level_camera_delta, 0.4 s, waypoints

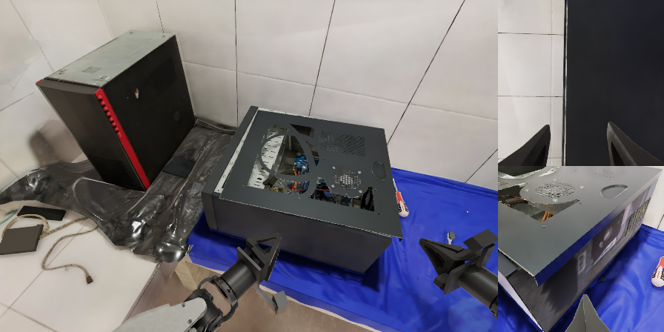R 403 531 253, -35 34 87, 93 0 37, 0. L 62 538 256, 72 7 69, -2 100 -7, 47. Base. Head 14 46. Camera 724, 0 73 68, 100 0 0

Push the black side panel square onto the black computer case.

R508502542499490501500 L500500500500500500501 B500500500
